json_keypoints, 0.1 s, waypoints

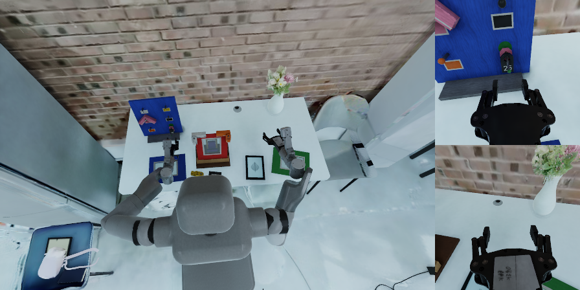R 465 -343 220, 94 21 -28, 22 -98 1, 70. L 553 210 65, 98 -3 -22, -4 -100 -5, 41. Camera -121 -28 1220, 47 -2 -88, -7 -100 -1
{"right": {"points": [352.4, -367.9, 253.8, 454.9, -299.0, 219.5, 474.7, -386.6, 220.4]}, "left": {"points": [436.1, 213.9, 90.6, 552.0, 179.9, 63.0, 554.5, 241.0, 66.1]}}

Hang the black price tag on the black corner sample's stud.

{"left": {"points": [448.9, 207.5, 87.6, 568.1, 181.1, 66.3, 565.8, 243.1, 66.3]}}
